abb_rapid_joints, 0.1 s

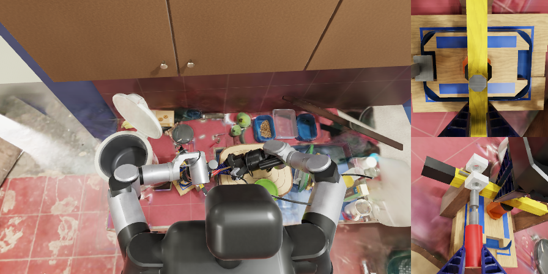R joints -70 -47 101 -69 3 -41 -75, 363 -21 115, -11 85 -52, 73 42 54, 18. L joints -67 38 -77 -100 51 82 -23, 362 97 93, 24 13 -96, 50 -87 1, 16. Camera 8 49 1307, 41 -2 -91, -5 -100 -1
T_ROB_R: MoveAbsJ [-70.4,-47.2,101.5,-69.2,2.6,-41.4,-74.9], vmax, fine, tool0;
T_ROB_R: g_MoveTo 17.5;
T_ROB_L: MoveAbsJ [-66.9,38.5,-76.7,-100.4,50.8,82.5,-22.6], vmax, fine, tool0;
T_ROB_L: g_MoveTo 15.9;

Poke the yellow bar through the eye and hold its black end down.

T_ROB_R: MoveAbsJ [-70.4,-47.1,101.4,-71.4,2.5,-39.3,-74.8], vmax, fine, tool0;
T_ROB_R: g_MoveTo 0.0;
T_ROB_L: MoveAbsJ [-66.4,38.3,-77.1,-100.0,50.6,82.2,-22.6], vmax, fine, tool0;
T_ROB_L: g_MoveTo 0.0;
